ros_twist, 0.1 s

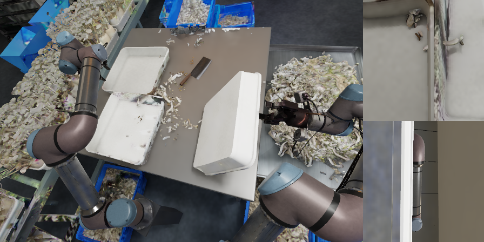R 588 -95 387, -24 93 28, 7 -27 96, 88. L 593 810 293, 13 2 -99, -97 -18 -13, 72. Camera 196 -136 1058, 31 40 -86, 44 -86 -24

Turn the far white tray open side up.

right_twist: {linear: {x: -0.015, y: 0.056, z: 0.013}, angular: {x: 0.17, y: 0.05, z: 0.00}}
right_gripper: {position: 0.088}
left_twist: {linear: {x: 0.000, y: 0.000, z: 0.000}, angular: {x: 0.00, y: 0.00, z: 0.00}}
left_gripper: {position: 0.072}
